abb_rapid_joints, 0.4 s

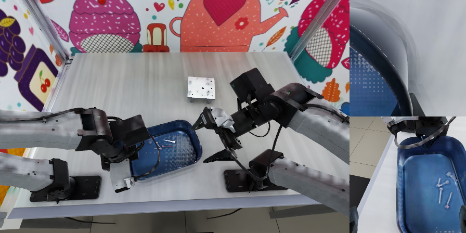R joints 29 48 37 -59 -53 -64, 71 -107 160, -21 80 -56, 97 24 -2, 97. L joints -70 73 37 -49 -1 95, 71 117 32, 5 -7 -100, -26 96 -8, 3. Camera -123 -12 609, 53 -5 -85, -5 -100 3
T_ROB_R: MoveAbsJ [29.2,47.8,36.8,-58.8,-52.8,-64.1], vmax, fine, tool0;
T_ROB_R: g_MoveTo 97.3;
T_ROB_L: MoveAbsJ [-69.6,72.9,36.8,-49.2,-1.2,95.0], vmax, fine, tool0;
T_ROB_L: g_MoveTo 3.2;

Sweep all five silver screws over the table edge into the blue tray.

T_ROB_R: g_MoveTo 97.8;
T_ROB_L: MoveAbsJ [-69.5,73.1,36.4,-48.8,0.3,95.5], vmax, fine, tool0;
T_ROB_L: g_MoveTo 39.1;
